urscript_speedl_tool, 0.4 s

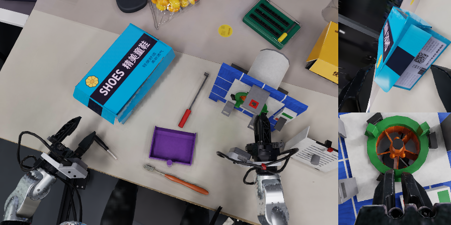R 220 685 185, -6 -12 99, 16 -98 -11, 8. L -209 719 167, 58 11 81, 32 88 -35, 64. Camera 807, 0 96 28, 100 0 0

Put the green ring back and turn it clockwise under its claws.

speedl(in_tool([0.000, -0.010, -0.001, -0.16, 0.01, 0.25]), a=5) # right
rq_move(255) # right
speedl(in_tool([0.000, 0.000, 0.000, 0.00, 0.00, 0.00]), a=5) # left
rq_move(57) # left
